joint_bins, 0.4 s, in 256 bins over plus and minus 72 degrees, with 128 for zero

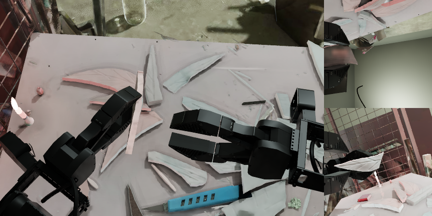R joints -21 -43 38 -98 -152 41 -11, 402 40 179, 16 99 -4, -28 0 -96, 42. L joints 21 22 0 -125 108 19 14, 461 122 154, 82 -55 -14, 9 -12 99, 45. Camera 156 46 777, 43 3 -90, 7 -100 0

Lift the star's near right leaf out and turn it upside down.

128 128 128 128 128 128 128 99 124 127 126 134 131 130 121 90
